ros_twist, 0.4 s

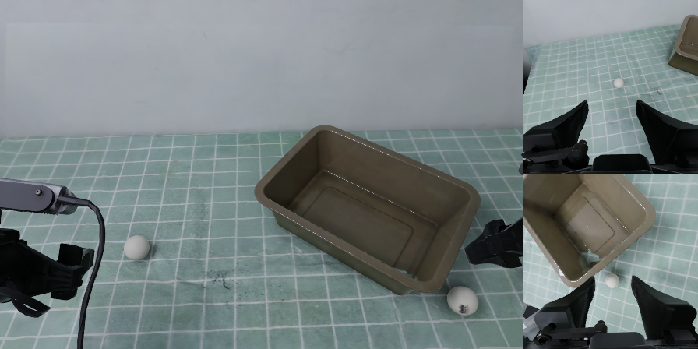R 269 -276 121, 29 24 -93, 25 -95 -16, 56. L 240 272 172, 66 -5 -75, -13 -99 -4, 77. Camera 10 21 547, 68 1 -73, 0 -100 -2

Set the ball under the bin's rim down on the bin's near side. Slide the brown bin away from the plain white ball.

right_twist: {linear: {x: 0.038, y: 0.005, z: 0.014}, angular: {x: 0.13, y: 0.14, z: -0.66}}
right_gripper: {position: 0.056}
left_twist: {linear: {x: 0.095, y: -0.023, z: -0.065}, angular: {x: 0.01, y: 0.50, z: -0.01}}
left_gripper: {position: 0.068}
